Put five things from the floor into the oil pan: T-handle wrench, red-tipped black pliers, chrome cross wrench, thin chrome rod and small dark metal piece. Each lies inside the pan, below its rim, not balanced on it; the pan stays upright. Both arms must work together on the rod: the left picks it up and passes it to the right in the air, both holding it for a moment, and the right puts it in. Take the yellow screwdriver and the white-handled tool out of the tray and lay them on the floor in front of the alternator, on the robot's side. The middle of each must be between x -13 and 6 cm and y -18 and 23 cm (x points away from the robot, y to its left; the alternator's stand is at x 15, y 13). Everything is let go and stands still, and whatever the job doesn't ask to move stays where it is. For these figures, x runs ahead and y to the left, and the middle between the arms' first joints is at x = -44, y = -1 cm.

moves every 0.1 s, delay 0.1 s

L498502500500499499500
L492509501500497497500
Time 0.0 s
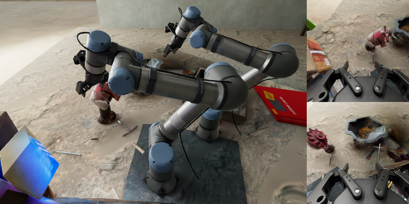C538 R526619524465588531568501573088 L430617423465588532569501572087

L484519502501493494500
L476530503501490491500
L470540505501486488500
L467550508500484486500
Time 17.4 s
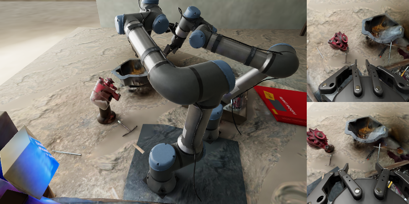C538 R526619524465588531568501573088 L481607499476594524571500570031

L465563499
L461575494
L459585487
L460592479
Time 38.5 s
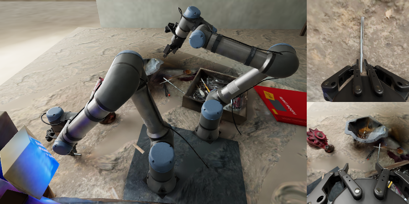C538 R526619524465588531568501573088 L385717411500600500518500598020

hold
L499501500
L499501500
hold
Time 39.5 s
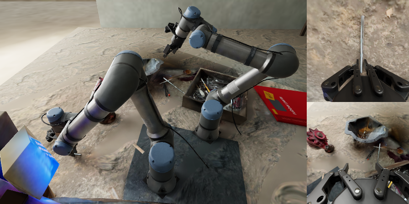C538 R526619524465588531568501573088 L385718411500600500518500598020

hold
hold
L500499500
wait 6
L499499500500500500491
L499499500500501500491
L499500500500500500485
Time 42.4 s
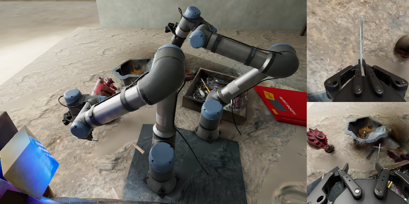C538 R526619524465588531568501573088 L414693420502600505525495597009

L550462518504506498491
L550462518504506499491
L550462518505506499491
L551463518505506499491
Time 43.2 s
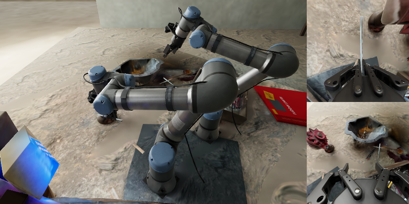C538 R526619524465588531568501573088 L451666432508599514538484591009

L551463518504505499491
L550463518504506498491
L532476512503504499491
L514490506
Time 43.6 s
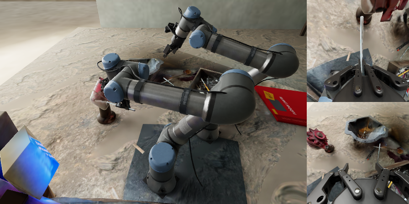C538 R526619524465588531568501573088 L469653438511598519544479587009

L500500501
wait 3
L501506512502503499491
L508520540508512495491
L523539573514522490491
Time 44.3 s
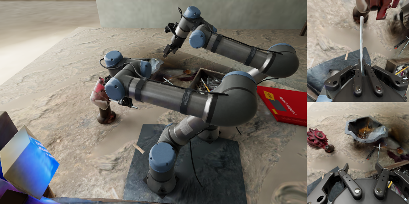C538 R526619524465588531568501573088 L471653442513597520546476585009

L541550590518528486491
L551550583518527486491
L543536557513519490491
L523518526506509495491
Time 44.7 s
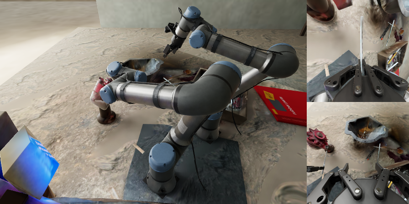C538 R526619524465588531568501573088 L484669470535588532564452561009

L507505506
hold
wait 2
R491506497498500500500
R468521489491499501500
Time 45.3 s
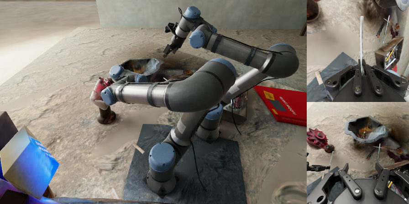C538 R526619524465588531568501573088 L488671474539586533565449556009

R437543477482498502500
R414563463473498502500
R407575451468498500500
R412579443466499498500
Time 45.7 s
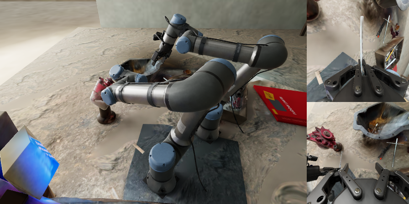C538 R504634515463592509567520572088 L488671474539586533565449556009

R427574442469500497500
R446562449474501496500
R468540465483501497500
R486519484492500498500
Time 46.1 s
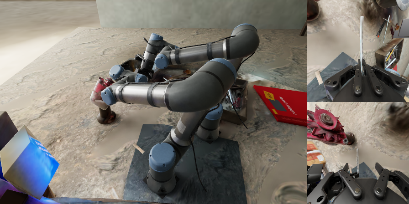C538 R479659496466591475568542560088 L488671474539586533565449556009

R496505495
hold
hold
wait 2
R497505498500500500460
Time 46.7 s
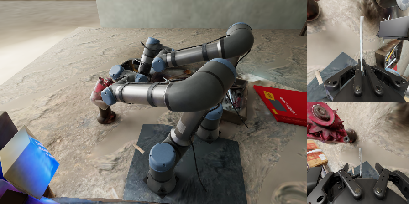C538 R477662494467590472568544558088 L488671474539586533565449556009

R495510496500500500460
R493514494500500500460
R494515494500500500465
R494515494500500500480
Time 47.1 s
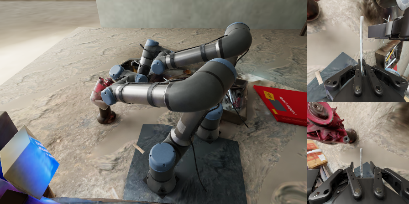C538 R475665492467590472568544559051 L488671474539586533565449556009

R495516495500500500491
R495516495
R496516495
R497511496
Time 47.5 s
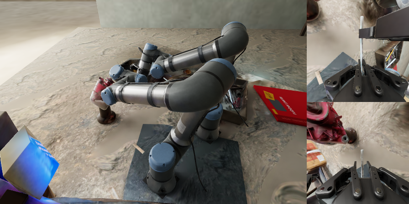C538 R473670490466590472568544559036 L488671474539586533565449556009

R498507498
R499503499500500499469
R500502500500500499469
R501501500500500500470
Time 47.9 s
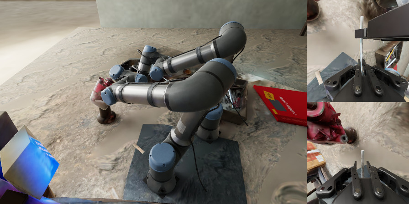C538 R472673490467590472568544559028 L488671474539586533565449556009

R500500500500500500485
hold
hold
hold
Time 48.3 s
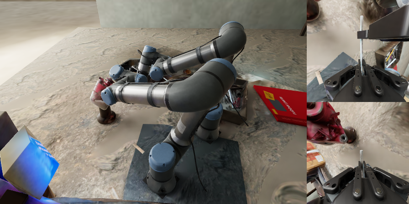C538 R472673490467590472569543559010 L488671474539586533565449556009

hold
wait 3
L500499501500500500540
L500499501500500500540
L500499500500500500540
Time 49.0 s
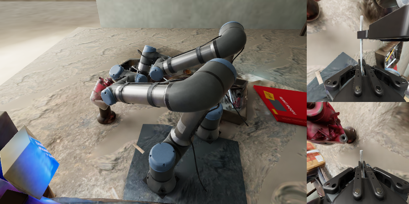C538 R472673490467590472569543559010 L488671474539586533565449556015

L499499500500500500540
R505489508 L493488494500500500527
R511478515 L486477488500500500513
R516466529 L475464478500500502500
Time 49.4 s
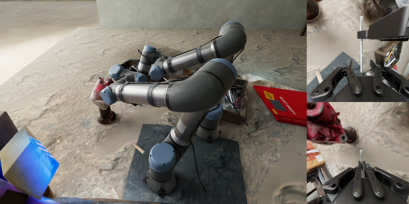C538 R474670492468590472569543559010 L486668472539586533565448556062

R517462537 L469460472499500504500
R517459546 L463457467498500506500
R517459548 L462457465496499507500
R517460549501502500491 L460457464496499508500
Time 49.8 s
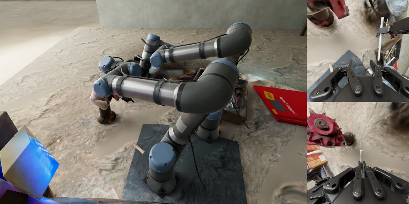C538 R480656506467590472568543559010 L475653462534589531568454557061

R517461550501504499491 L460457463496499509500
R517462551503507497491 L460459462497499509500
R516462552504508496491 L460459462496499509500
R516463552505509495491 L460460462496499509500
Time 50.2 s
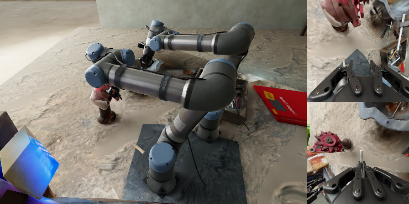C538 R485643522468591475572541556010 L462640450525593528571462559061

R516463552505510495491 L460460463496499509500
R516464552505510495491 L460461462496499508500
R516464552504510495491 L459460462496499508500
R515464553504510494491 L459460461496499508500
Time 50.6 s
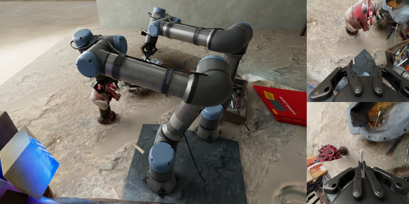C538 R490630540471594485581533549010 L448625437515596524574473562061

R516464553504510494491 L459461461497499508500
R515464553504510494491 L460461461496499508500
R516464554504509494491 L459461461496499509500
R515464554504510494491 L459461461496499509500
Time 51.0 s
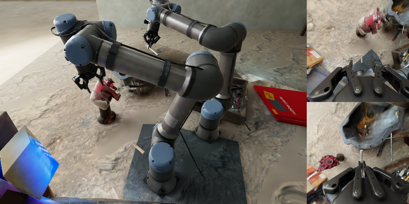C538 R496616559476597493588525540010 L434611423505598520576484563061

R516465554504510494491 L459462461496499508500
R516465553504510494491 L459462461496499508500
R516465553503509493491 L459463461496499508500
R510478534502506496491 L474476474498500505500
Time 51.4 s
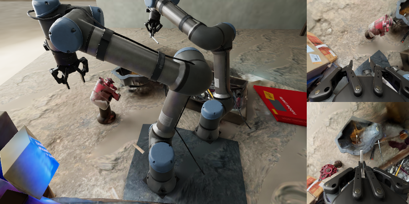C538 R501603578483599500594516530010 L419597410494599515576495565061

R505492515501503498491 L489490488
R501502500
hold
hold
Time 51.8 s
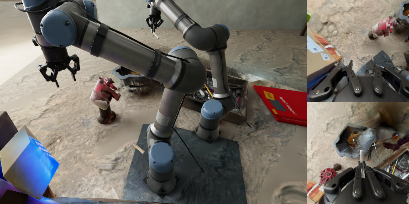C538 R503599584486599502596513526010 L414593405491599514576498565061

R497507504
R488526515500501499491
R475554531501503498491
R464584543501505496491
R459607548501506495491
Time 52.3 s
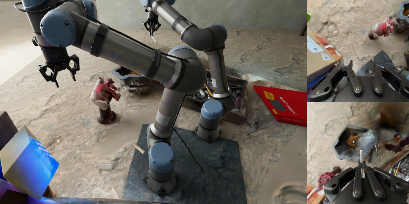C538 R497611591487599503596512524010 L414593405491599514576498565061

R459625546501506495491
R464635541502506495492
R471636532502506495492
R479629522502506495491
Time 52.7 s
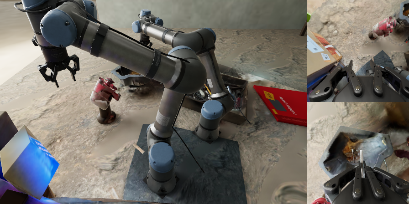C538 R483654607493600506598505517010 L414593405491599514576498565061

R487613513502506496491
R494589507501505497491
R498557503501503498492
R500527501
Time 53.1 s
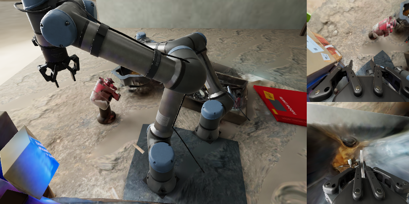C538 R478692612498600508599501510010 L414593405491599514576498565061

R501508499
hold
hold
hold
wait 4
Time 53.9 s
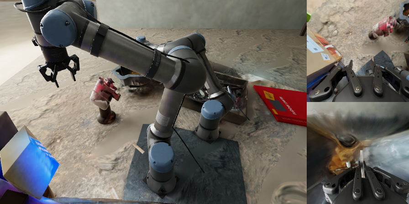C538 R478696612499600509600500510010 L414593405491599514576498565061

R500506500
R500512500
R500517500
R500512500
R500508500
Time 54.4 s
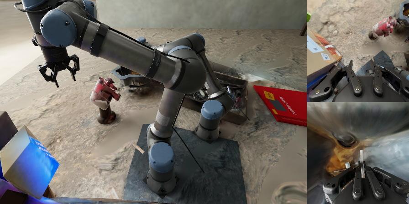C538 R478700612499600509600500510010 L414593405491599514576498565061

R500506500
R500505500500500500516
R500503500500500500516
R500501500500500500516
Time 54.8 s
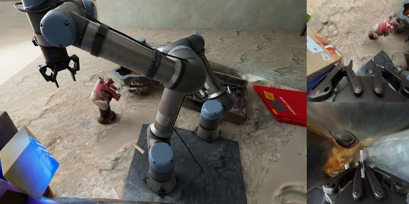C538 R478701612499600509600500510014 L414593405491599514576498565061

R500500500500500500505
R501488494
R502476487
R509460478500500500523
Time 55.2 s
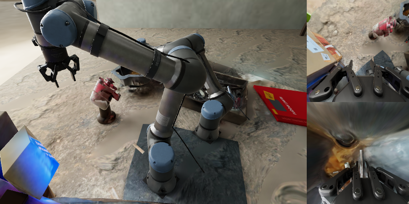C538 R479699611499600509600500510025 L414593405491599514576498565061

R515453474500500500524
R525449472504499500522
R529449472508498501510
R535451473511498501500
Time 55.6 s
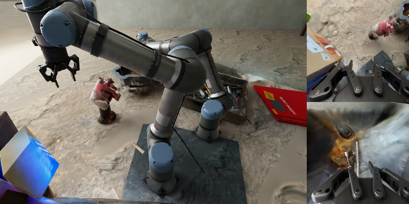C538 R485684602499599511599500511048 L414593405491599514576498565061

R536451474511498501500
R539453474512498501500
R540454474512498502500
R542456474512499502500
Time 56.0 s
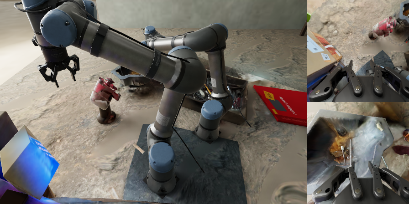C538 R498667592498597525599499513048 L414593405491599514576498565061

R542457475511499502500
R543458475511499502500
R544458476511499502500
R545459476512500502500
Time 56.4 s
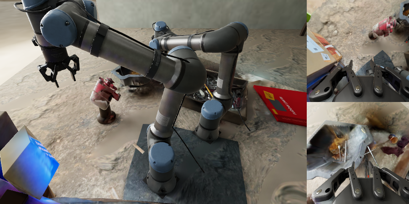C538 R516650582495592540599500514048 L414593405491599514576498565061

R546459476512500502500
R546460476508500502500
R547460476503499501500
R548462476
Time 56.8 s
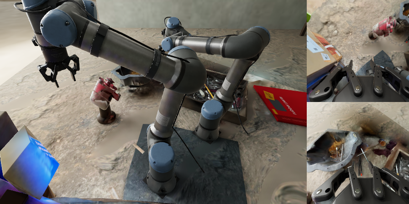C538 R530637574493587549599500514048 L414593405491599514576498565061

R549463476
R531475485
R513487494
hold
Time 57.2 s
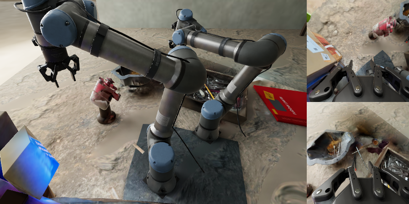C538 R544626567493587549599500515048 L414593405491599514576498565061

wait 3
R498504501
R492515506
R484533512
R476551517
R473566518
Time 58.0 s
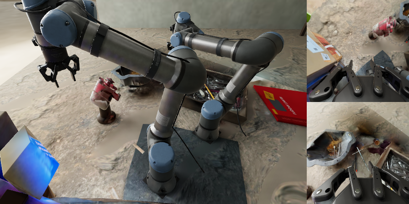C538 R540633570492587549599500515048 L414593405491599514576498565061

R472577517
R475585514
R479589509
R485589503
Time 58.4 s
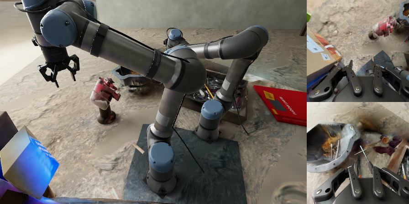C538 R530664576492587549599500515048 L414593405491599514576498565061

R491586497
R497578492
R502568489
R505555488
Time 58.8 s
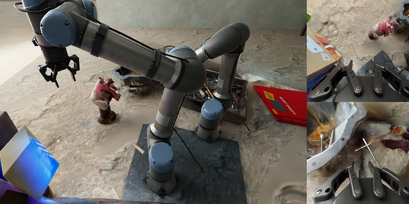C538 R527690575492587549599500515048 L414593405491599514576498565061

R505541490
R504525493
R502511497
R501503499
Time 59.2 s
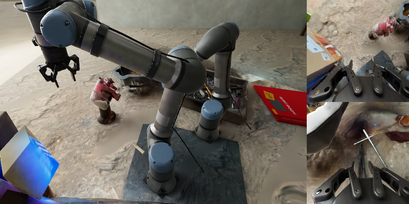C538 R529703572492587549599500515048 L414593405491599514576498565061

hold
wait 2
R500512508
R500534523
R501544529
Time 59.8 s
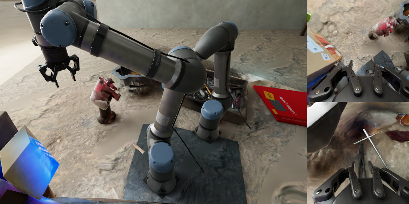C538 R529706573493587549599500515048 L414593405491599514576498565061

R501530520
R501509506
hold
hold
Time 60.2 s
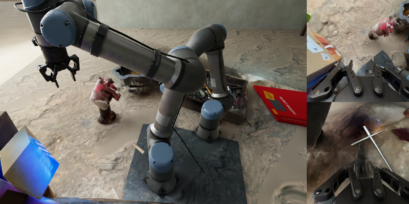C538 R529716579493587549599500515048 L414593405491599514576498565061

hold
R500500500
hold
R500502500
R500502500
R500503500
R501503500
R501503500
R501503500
